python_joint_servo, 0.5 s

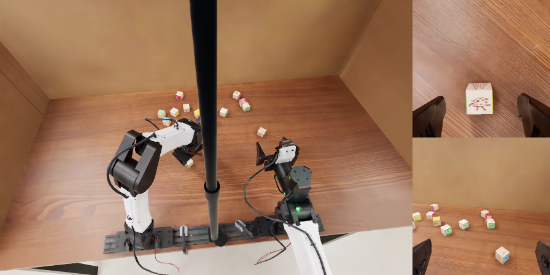R joints 1 0 1 -1 -6 0, 243 -229 210, 99 12 1, 12 -99 1, 95. L joints -37 108 71 -50 -19 -78, 309 84 63, 24 21 -95, 65 -76 0, 67. Camera -166 21 901, 55 -3 -83, -10 -100 -3
right.servo_j([0.011, 0.000, 0.014, -0.009, -0.113, -0.005])
right.gripper.move(0.095)
left.servo_j([-0.646, 1.884, 1.239, -0.866, -0.331, -1.354])
left.gripper.move(0.067)

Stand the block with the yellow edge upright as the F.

left.servo_j([-0.932, 2.066, 1.124, -0.757, -0.962, -1.750])
left.gripper.move(0.068)
